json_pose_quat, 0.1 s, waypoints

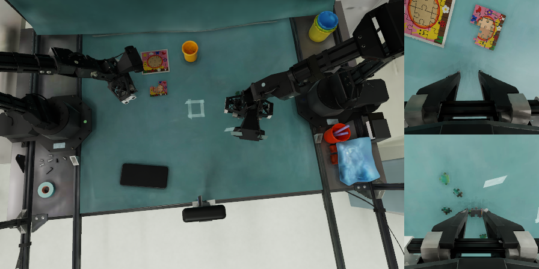R -34 -169 38, 0 5 -100, 22 98 5, 23. L 110 216 39, 11 -29 -95, -94 -34 0, 30. Camera -271 -8 861, 21 -1 -98, -10 -100 -1
{"right": {"position": [-0.034, -0.169, 0.038], "rotation": [0.004, -0.109, -0.994, -0.024], "gripper": 0.023}, "left": {"position": [0.110, 0.216, 0.039], "rotation": [0.089, 0.810, -0.566, 0.127], "gripper": 0.030}}

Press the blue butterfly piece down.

{"right": {"position": [-0.037, -0.131, 0.030], "rotation": [0.004, -0.109, -0.994, -0.028], "gripper": 0.019}, "left": {"position": [0.111, 0.217, 0.040], "rotation": [0.090, 0.810, -0.564, 0.128], "gripper": 0.031}}
